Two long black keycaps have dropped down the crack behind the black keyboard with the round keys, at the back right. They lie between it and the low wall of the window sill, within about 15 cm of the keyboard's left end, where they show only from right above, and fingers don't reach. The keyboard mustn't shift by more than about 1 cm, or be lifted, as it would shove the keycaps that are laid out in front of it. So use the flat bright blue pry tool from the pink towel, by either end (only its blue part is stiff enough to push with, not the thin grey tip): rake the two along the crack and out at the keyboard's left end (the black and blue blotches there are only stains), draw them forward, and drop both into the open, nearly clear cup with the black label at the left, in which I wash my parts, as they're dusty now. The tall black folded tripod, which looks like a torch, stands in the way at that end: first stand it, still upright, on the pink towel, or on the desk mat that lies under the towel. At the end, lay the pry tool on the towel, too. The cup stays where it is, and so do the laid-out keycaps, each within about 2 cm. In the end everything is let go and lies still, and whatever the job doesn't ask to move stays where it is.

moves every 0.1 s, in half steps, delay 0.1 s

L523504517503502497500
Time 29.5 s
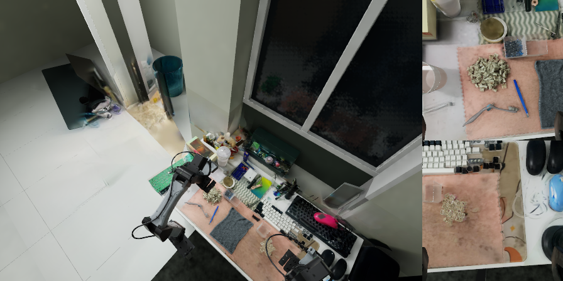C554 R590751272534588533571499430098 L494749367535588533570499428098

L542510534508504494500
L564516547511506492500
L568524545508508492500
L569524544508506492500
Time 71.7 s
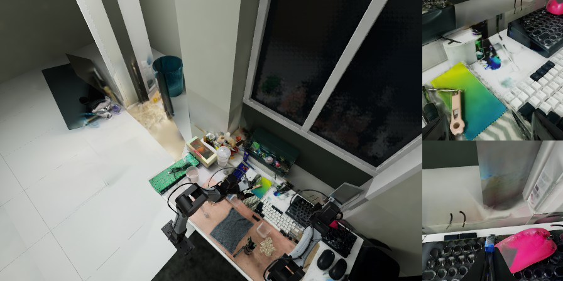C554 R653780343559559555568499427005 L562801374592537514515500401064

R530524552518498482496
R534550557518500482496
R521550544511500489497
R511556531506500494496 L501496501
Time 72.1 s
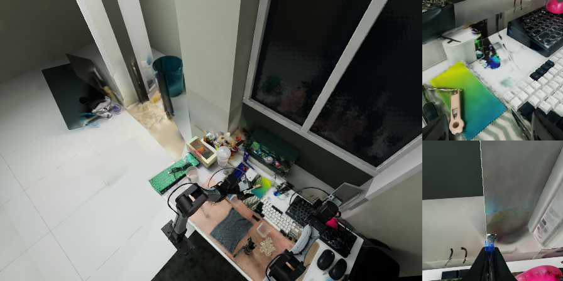C554 R659785352565545562569500428005 L562801374592538514515500401064

R508548525506500494497 L501496501
R506548517 L501496501
R499558510499500501496 L501496501
R496546504 L501496501
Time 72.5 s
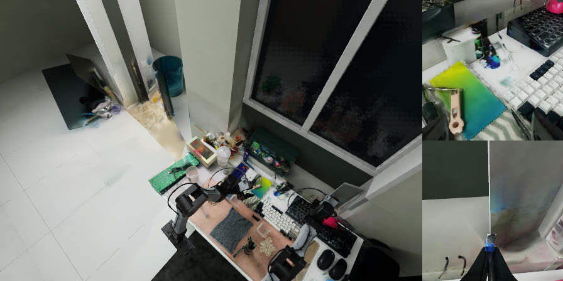C554 R661794355565541563570500428005 L562801374592538513515500401064

R496536504497500503497 L501496501
R496526504 L501496501
R496528504499500501497 L501496501
R496528504 L501496501
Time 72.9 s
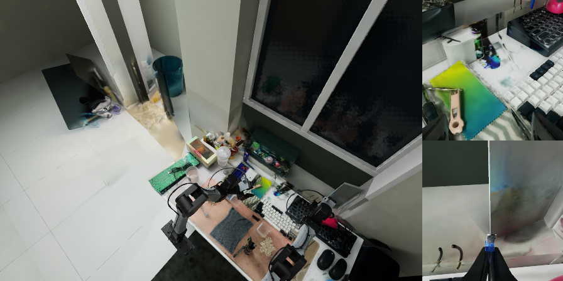C554 R661799355565543563570500428005 L562801374592538513515500401064

R496526504 L501496501
R496520504499502501497 L501496501
R494516503 L501496501
R493516504 L501496501
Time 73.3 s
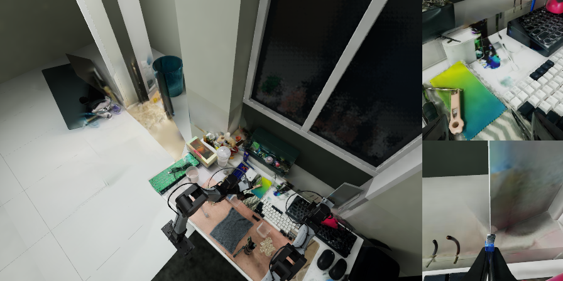C554 R661803355564545562570500428005 L562801374592538513515500401064

R494518503499500501497
R497518503
R497512503
R497506503
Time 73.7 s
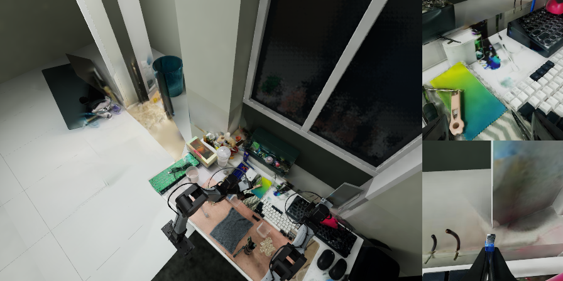C554 R661806355564546562570500428005 L562801374592537513515500401064

R497498503
R497496503
R497496503
R497496503
R497496503
R497496503
R499496501
hold
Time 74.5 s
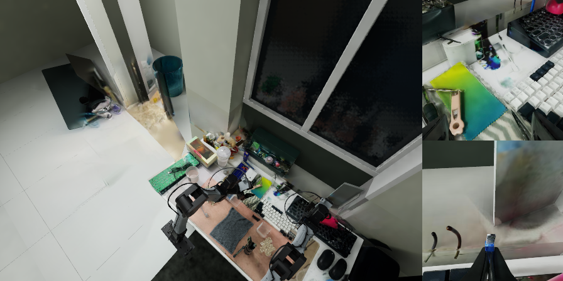C554 R660807355564546562570500429005 L562801374592537513515500401064

R501496499
R501496499
R501496499
R489496511500498500497
R475496525500496500497
R460496537500492500497
R453496544500490500497
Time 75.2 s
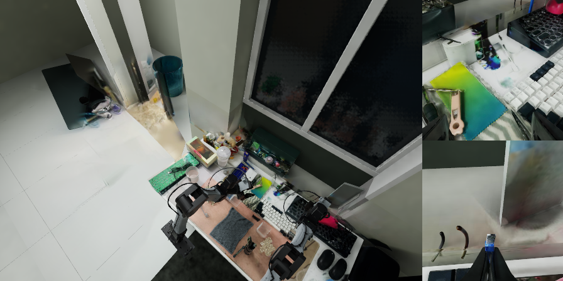C554 R658807358563546563571500430005 L562801374592537513515500401064

R452498542500490500497
R455498540500490500497
R456498535500492500497
R456498535500492500497
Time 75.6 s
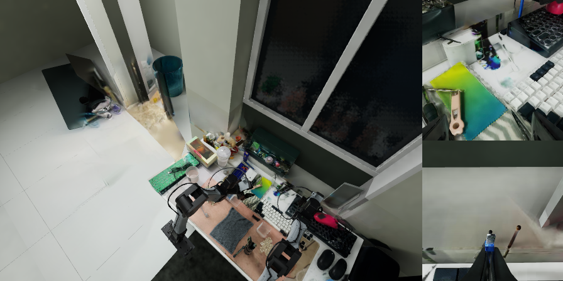C554 R649807366558545567576500435005 L562801374592537513515500401064

R455498534500490500497
R453498535500490500497
R451498535499490501497
R449498537499490501497
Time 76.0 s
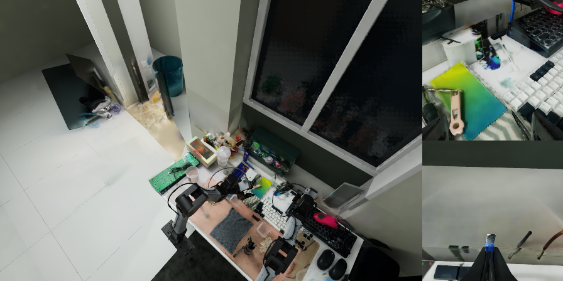C554 R641807372555545570579500438005 L562801374592537513515500401064

R451498535499490501497
R453498533499490501497
R469474523503492500497
R482452513506494497497
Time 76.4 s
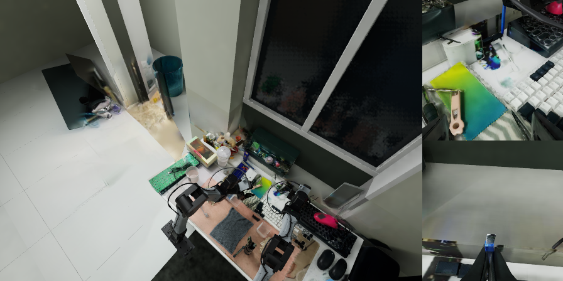C554 R634807377553545572581499441005 L562801374592537513515500401064

R492414506511496494497
R497376503516498490497
R497360500520498489497
R497352500521498487497
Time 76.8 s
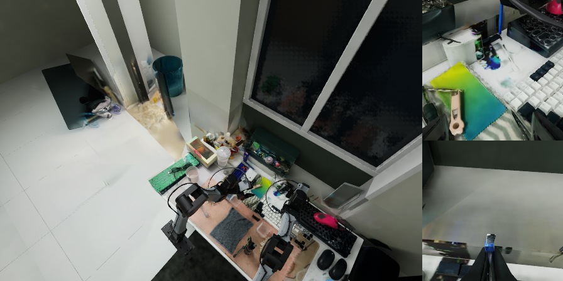C554 R634801378553543573581499442005 L562801374592537513515500401064

R489396511517496489497
R480446523513494493497
R479490524507492496497
R480514523503494500497
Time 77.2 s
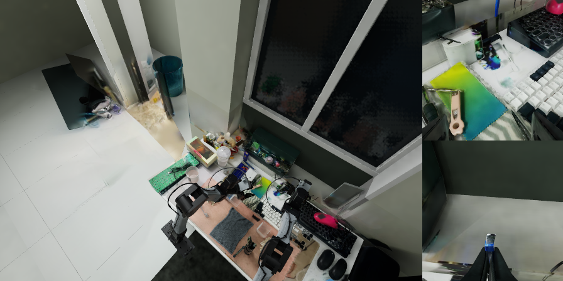C554 R632792380553535577582500443005 L562801374592537513515500401064

R492540511497496503497
R497558506493496504497
R500548503493498504497
R499538501494498503497
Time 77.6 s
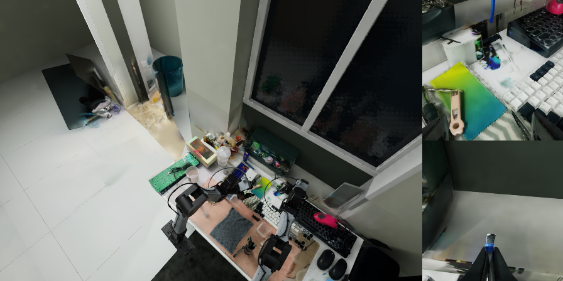C554 R631798381552537577583500444005 L562801374592537513515500401064

R500528500
R500528500497498503497
R499532501496498504497
R499534501494498503497
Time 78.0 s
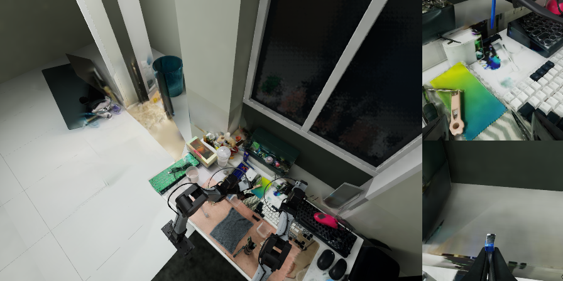C554 R631801381552538576583500444005 L562801374592537513515500401064

R500526500
R501518504500498500497
R504516507504498499497
R503518508
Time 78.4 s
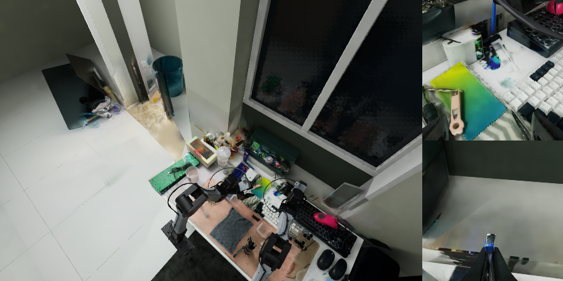C554 R631803382552538577583500444005 L562801374592537513515500401064

R501520504
R500512503
R500502503
hold
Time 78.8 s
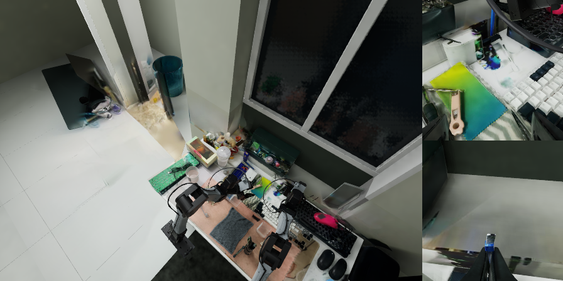C554 R631806382552538576583500444005 L562801374592537513515500401064

hold
hold
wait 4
R503496503
R503494503
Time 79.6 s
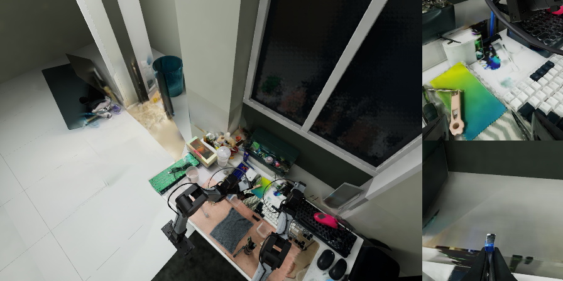C554 R631807382551539577583500444005 L562801374592537513515500401064

R504492501
R504492501
R497500494494498503497
R489508486486498508497
R475510477477498514497
R460510469470496518497
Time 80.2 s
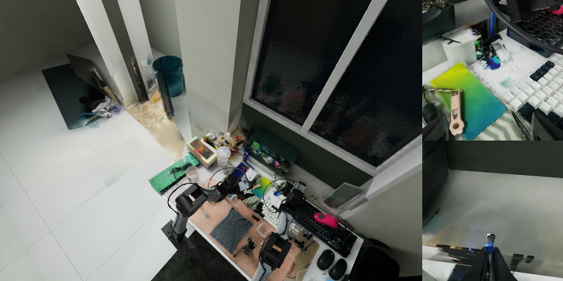C554 R630807381550543575583500445005 L562801374592537513515500401064

R450512465467496518497
R445512465467494518497
R442514465469494517496
R442514462470494518497
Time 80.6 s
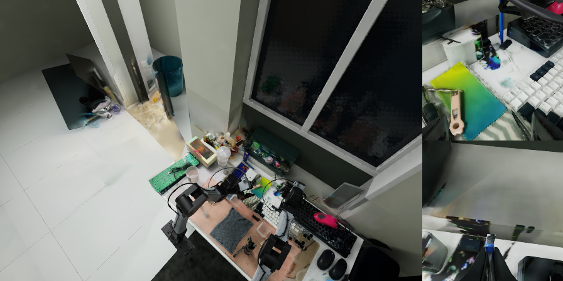C554 R625806377545557569584500446005 L562801374592537513515500401064

R443512460472494517496
R443510458472494517497
R453484467482496510497
R465456479493496504496
